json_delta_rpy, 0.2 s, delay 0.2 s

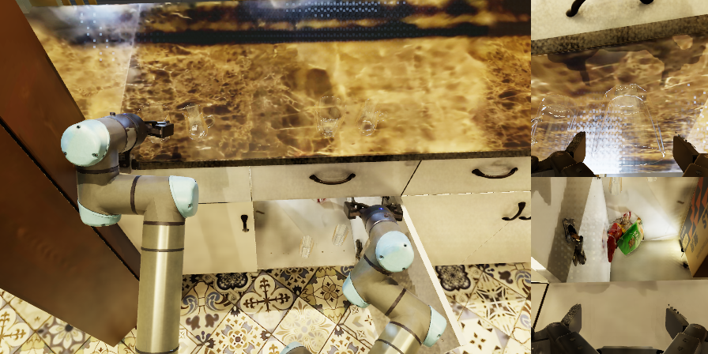R 495 -308 -161, 76 -7 -64, 9 100 -1, 87. L 607 260 77, 71 -12 -69, 17 99 1, 87. Camera -41 -1 860, 52 -2 -85, -4 -100 -1

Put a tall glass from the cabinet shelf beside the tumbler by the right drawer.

{"right": {"position": {"x": 1.2, "y": 0.5, "z": -11.1}, "rotation": {"roll": 0.3, "pitch": 0.3, "yaw": -0.9}, "grip": 1.00}, "left": {"position": {"x": -9.3, "y": -3.0, "z": -5.1}, "rotation": {"roll": 0.0, "pitch": 0.0, "yaw": -0.4}, "grip": 1.00}}
